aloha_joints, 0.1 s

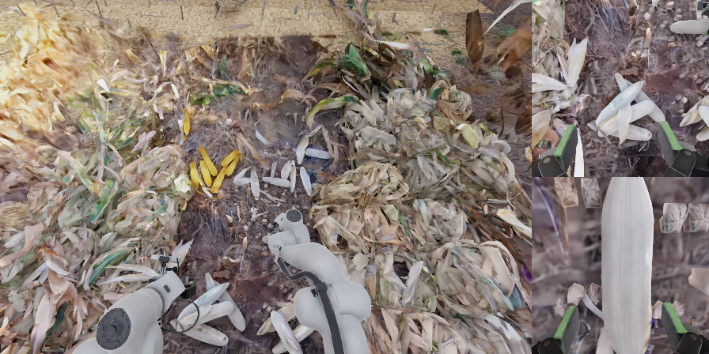R joints 7 55 5 -86 -7 146 -74, 710 -91 246, 9 2 -100, 100 3 9, 90. L joints 5 -63 6 -162 2 127 10, 346 296 682, 47 2 -88, 0 -100 -2, 90. Camera 146 -10 1547, 61 4 -79, 6 -100 0
[0.092, -1.102, 0.098, -2.819, 0.040, 2.211, 0.177, 0.99, 0.122, 0.965, 0.093, -1.493, -0.115, 2.540, -1.299, 0.99]

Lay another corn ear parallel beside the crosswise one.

[0.092, -1.102, 0.098, -2.819, 0.040, 2.211, 0.177, 1.00, 0.153, 1.074, 0.064, -1.404, -0.130, 2.592, -1.277, 1.00]
